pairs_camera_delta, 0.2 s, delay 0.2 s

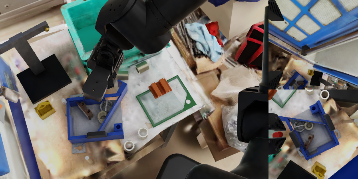R -93 -21 936, -15 36 92, -93 -37 0, 17. L -174 307 411, -45 -5 89, 62 -74 26, 108. Camera 1032, 0 -35 -94

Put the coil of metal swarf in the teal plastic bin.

R: position x=-3 y=+39 z=+7 rotation rx=+1.8 ry=+2.5 rz=-14.3 grip=-1
